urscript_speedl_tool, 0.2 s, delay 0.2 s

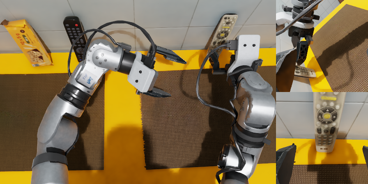R 243 566 259, -1 59 80, 100 0 1, 79. L 83 494 162, 93 29 -21, -34 56 -76, 79. Camera 701, 0 97 25, 100 0 0

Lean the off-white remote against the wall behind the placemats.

speedl(in_tool([0.001, 0.001, 0.003, 0.00, 0.00, 0.00]), a=5) # right
rq_move(0) # right
speedl(in_tool([0.000, 0.000, 0.000, 0.00, 0.00, 0.00]), a=5) # left
rq_move(0) # left
